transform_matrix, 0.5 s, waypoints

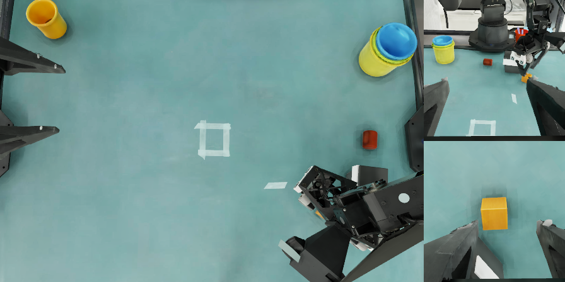R -119 -198 57, 1 -1 -100, 65 76 0, 48. L 1 184 293, -1 -100 -7, -100 0 4, 67. Camera -131 7 668, 21 -1 -98, -1 -100 1
right matrix: -0.760 0.650 0.009 -0.119 0.650 0.760 -0.013 -0.198 -0.015 -0.004 -1.000 0.057; gripper: 0.048
left matrix: 0.035 -0.999 -0.006 0.001 -0.069 0.004 -0.998 0.184 0.997 0.035 -0.068 0.293; gripper: 0.067

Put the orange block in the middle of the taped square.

right matrix: -0.777 0.629 0.008 -0.126 0.629 0.777 -0.004 -0.208 -0.009 0.002 -1.000 0.016
left matrix: 0.033 -0.999 -0.006 0.001 -0.068 0.004 -0.998 0.184 0.997 0.034 -0.068 0.293
